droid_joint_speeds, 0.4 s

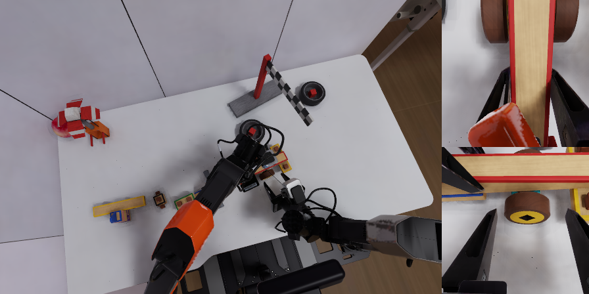R joints 65 96 -24 -32 -46 34, 240 -100 67, 86 18 -48, 18 -98 -5, 59. L joints -50 126 -106 47 -8 31, 287 -36 58, 8 -37 -93, -99 -17 -2, 31. Camera 177 86 823, 27 -7 -96, -26 -97 0

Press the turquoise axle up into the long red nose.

[0.00, 0.00, 0.00, 0.00, 0.00, 0.00, 0.37, 0.01, 0.01, -0.02, 0.01, -0.01, 0.02, 1.00]
